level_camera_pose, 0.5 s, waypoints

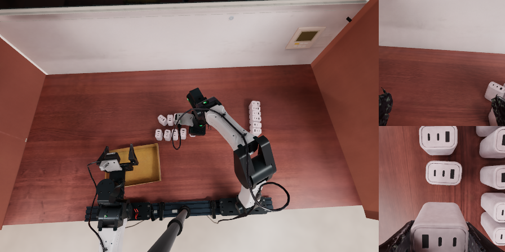R 19 809 292, -24 97 -1, 6 2 100, 43. L -280 728 181, -10 10 99, 99 -2 10, 93. Camera 915, 0 93 36, 100 0 0
R505702323476597499506502600043 L430682295490510599599498510093

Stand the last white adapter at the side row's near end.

R541694320482596521573499568030
